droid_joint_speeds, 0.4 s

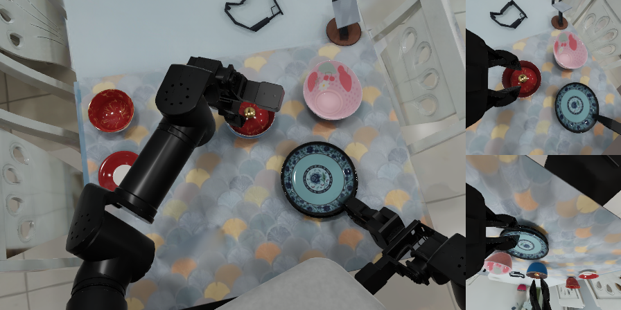R joints 44 -75 18 -130 46 21 9, 276 -256 38, 59 33 -74, 64 37 67, 12. L joints -56 0 -56 -51 -34 9 -74, 534 -77 83, 2 -32 -95, -86 48 -18, 43. Camera 180 31 1091, 24 -5 -97, -20 -98 0

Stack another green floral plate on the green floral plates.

[-0.26, -0.12, -0.01, -0.27, -0.18, 0.14, 0.86, 0.86, -0.43, 0.00, -1.12, 0.31, 1.15, 0.03, 0.55, 1.00]
